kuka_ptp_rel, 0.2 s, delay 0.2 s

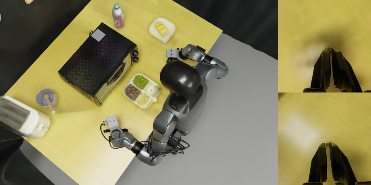R joints 10 -38 -13 -32 3 47 55, 194 -216 25, 46 38 -80, 63 -77 -1, 5. L joints 8 44 23 -24 -3 49 -60, 202 257 21, 46 -35 -82, -58 -82 2, 4. Camera -13 325 1232, 18 -23 -96, -79 -62 0

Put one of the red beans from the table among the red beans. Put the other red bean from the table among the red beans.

R: PTP_REL {A1 -0.13, A2 0.02, A3 0.10, A4 -0.39, A5 -0.03, A6 0.48, A7 -0.07}
R: GRIP(0.0)
L: PTP_REL {A1 -0.17, A2 0.06, A3 -0.07, A4 -0.50, A5 -0.05, A6 0.68, A7 0.04}
L: GRIP(0.0)
